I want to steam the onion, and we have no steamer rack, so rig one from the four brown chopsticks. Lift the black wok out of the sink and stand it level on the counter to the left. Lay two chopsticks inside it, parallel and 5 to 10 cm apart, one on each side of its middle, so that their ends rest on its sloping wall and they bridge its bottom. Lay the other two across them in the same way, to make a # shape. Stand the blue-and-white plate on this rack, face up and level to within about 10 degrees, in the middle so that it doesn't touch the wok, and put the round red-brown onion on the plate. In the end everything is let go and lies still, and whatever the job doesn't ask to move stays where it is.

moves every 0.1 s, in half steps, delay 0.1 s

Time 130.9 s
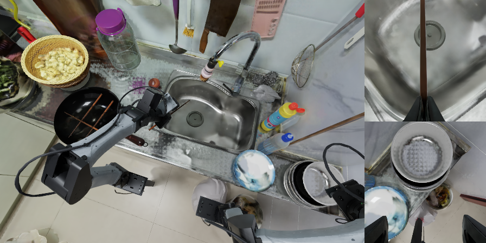C569 R610624243544589514540495408068 L480679333545583533564496424006

L384454606504404494495
L375456599506402494495
L366456585506402494495
L361458576508402493495
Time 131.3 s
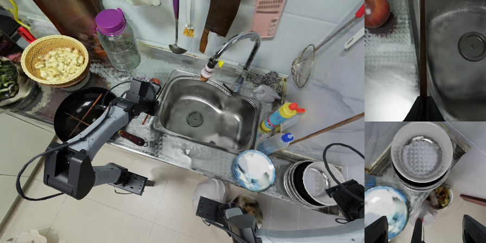C569 R610624243544589514540495408068 L461676345526584548592494461006

L353458564510402492495
L347458553511402494495
L341462536511402496495
L338462526513402496495
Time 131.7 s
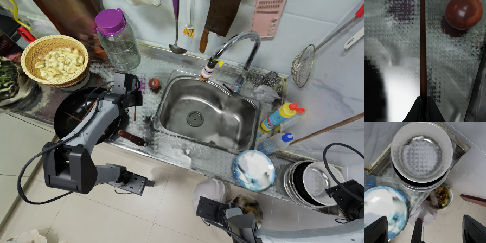C569 R610624243544589514540495408068 L439675350502584554599492509006

L332466507514402497495
L328468496515402499495
L329476481515404499495
L328480471515406501495
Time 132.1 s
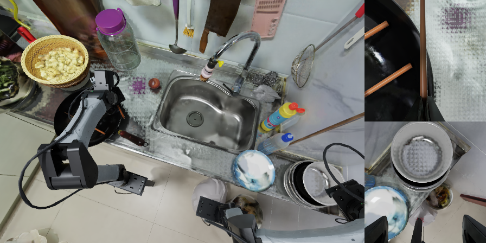C569 R610624243544589514540495408068 L413675347479585549583490554006

L352492467514420504495
L375502466512434504495
L418526477506456504495
L447552480494470502495
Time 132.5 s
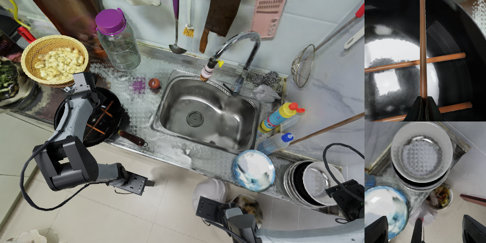C569 R610624243544589514540495408068 L392676341462583541557486581006

L473566484485482499495
L479560488483488499495
L481540494490490501495
L482528496492492503495
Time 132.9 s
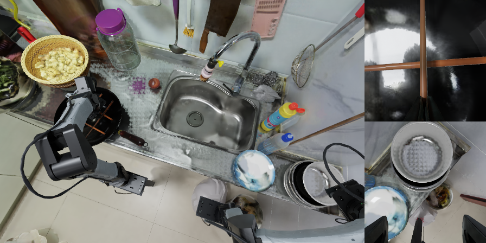C569 R610624243544589514540495408068 L390686338462587531551492586006

L482512497497492505495
L483504499500492506495
L483498499502492506495
L483498499500492506495
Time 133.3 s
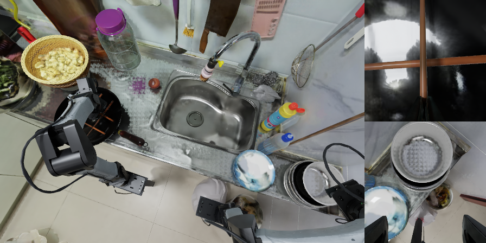C569 R610624243544589514540495408068 L390689338463588528550494586006

L483498499500492506495
L483498499500492506495
L485496501502494506495
L488496502
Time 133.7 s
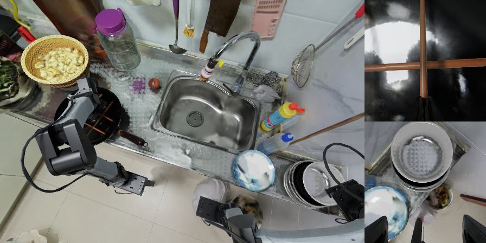C569 R610624243544589514540495408068 L389689338461588528549494587006

L492496501
L496498501
hold
hold
